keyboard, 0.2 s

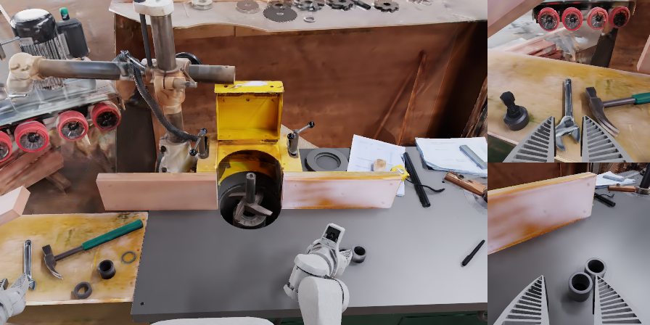R 276 936 675, 41 62 67, 85 0 -52, 65. L -591 936 564, -28 57 77, 94 -1 35, 36. Camera 1030, 1 67 74, 100 -1 0

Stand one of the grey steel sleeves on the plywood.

R> d16 r1 w2 e2
